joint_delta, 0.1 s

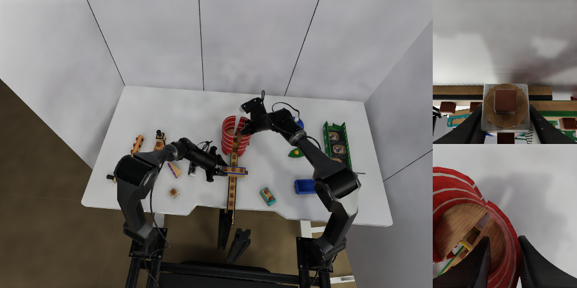R joints 31 108 -93 5 46 -9, 419 -38 152, 42 36 -83, 62 -78 -2, 22. L joints -22 103 -53 -64 45 -62, 271 43 40, -2 -70 -71, 100 -2 0, 31. Camera -149 49 993, 49 3 -87, 7 -100 1

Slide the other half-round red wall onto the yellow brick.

R498496487505486499501 L500500500500500500469
